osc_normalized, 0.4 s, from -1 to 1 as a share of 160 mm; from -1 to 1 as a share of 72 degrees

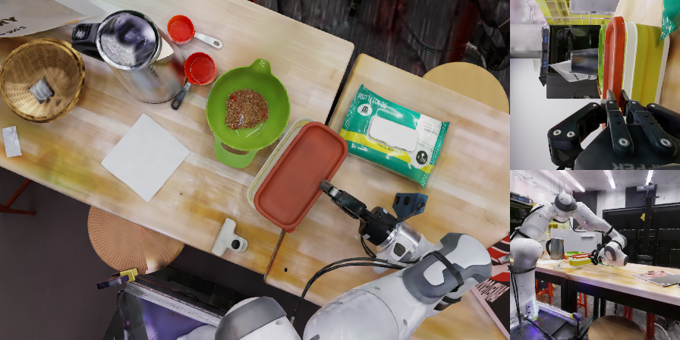R 510 -109 84, 30 95 -3, -1 -3 -100, 12. Camera 456 36 991, 4 1 -100, 34 -94 0

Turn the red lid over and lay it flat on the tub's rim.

[0.000, 0.002, -0.002, 0.000, 0.000, 0.000, 0.17]
